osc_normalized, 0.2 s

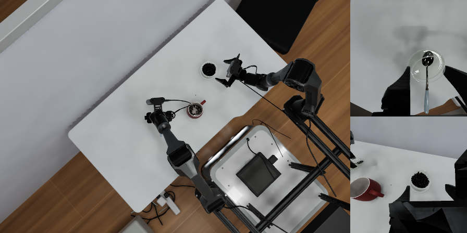R 398 -178 133, 74 27 -62, 34 -94 0, 99. L 447 225 72, 2 0 -100, -62 -78 -2, 76. Camera 314 236 1364, 6 -6 -100, -68 -73 0

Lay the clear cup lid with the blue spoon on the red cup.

[0.000, 0.000, 0.000, 0.000, 0.000, 0.000, -1.00, -0.059, -0.103, 0.124, 0.000, 0.000, 0.000, 0.28]
